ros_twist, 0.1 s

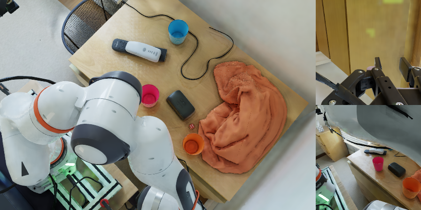R 255 -401 -40, 62 6 -78, 78 5 62, 36. Camera 163 -351 1281, 17 17 -97, 72 -69 0

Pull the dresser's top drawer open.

twist: {linear: {x: 0.002, y: 0.005, z: 0.001}, angular: {x: 0.00, y: 0.00, z: 0.00}}
gripper: {position: 0.036}
